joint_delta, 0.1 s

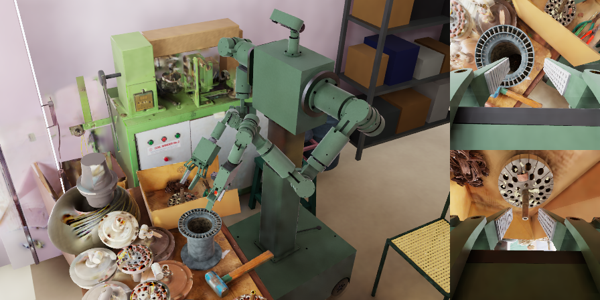R joints 105 -106 35 90 -29 -80 45, 469 -97 118, 70 12 -71, -17 99 -1, 48. L joints -131 -95 124 -100 -28 115 15, 513 189 236, 19 -28 -94, -90 -43 -5, 62. Camera 1213 1297 1374, -46 -68 -56, -83 56 0

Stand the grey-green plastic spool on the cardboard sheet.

R494498496520496482492502 L500500500500500500500501
